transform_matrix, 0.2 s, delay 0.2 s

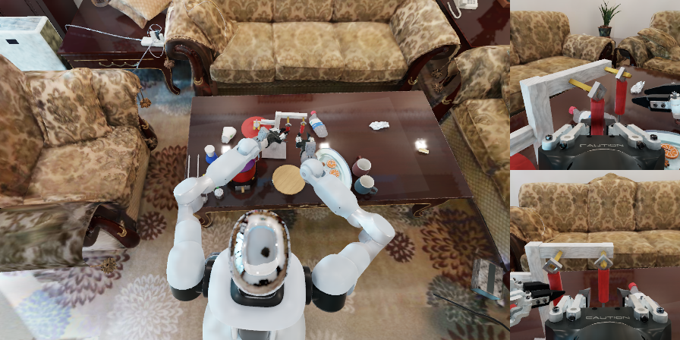R 758 -200 293, 94 3 -35, 3 -100 0, 39. L 786 -121 273, 67 -65 -35, -70 -72 -1, 18. Camera -91 8 1405, 48 2 -87, 6 -100 1
right matrix: 0.349 0.026 0.937 0.758 0.005 -1.000 0.026 -0.200 0.937 -0.004 -0.349 0.293; gripper: 0.039
left matrix: 0.241 -0.698 0.674 0.786 -0.249 -0.716 -0.652 -0.121 0.938 -0.011 -0.346 0.273; gripper: 0.018

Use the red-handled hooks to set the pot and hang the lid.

right gripper: 0.040
left matrix: 0.241 -0.697 0.676 0.798 -0.250 -0.717 -0.650 -0.119 0.938 -0.012 -0.347 0.273; gripper: 0.000
